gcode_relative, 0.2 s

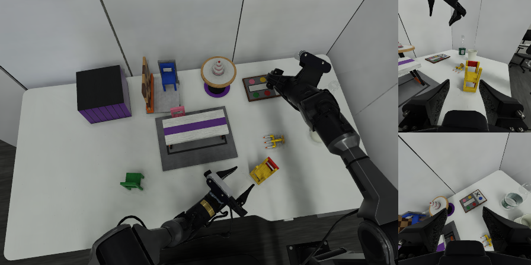R 480 -274 238, 74 -7 -67, -36 -89 -29, 76. L 247 -132 94, 53 -83 -20, -84 -55 5, 65. Camera 109 12 860, 36 -4 -93, -12 -99 0

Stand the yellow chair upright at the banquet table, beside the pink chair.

T1 G91 G1 X0.0 Y0.0 Z0.0 A0.0 B0.0 C0.0 S76.9
T2 G91 G1 X-2.6 Y-5.5 Z-1.8 A0.2 B-0.7 C-0.7 S65.1
